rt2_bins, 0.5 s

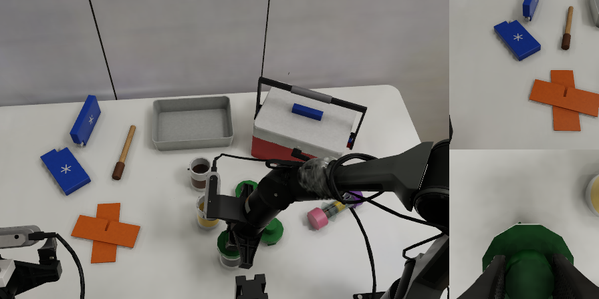R 164 -21 98, 5 34 -94, 99 -15 0, 28. L 108 324 266, 85 2 -53, 1 -100 -1, 100. Camera -211 34 919, 58 -6 -81, -10 -99 0

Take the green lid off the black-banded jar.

0 128 141 153 127 129 112 255 128 128 128 128 128 128 0
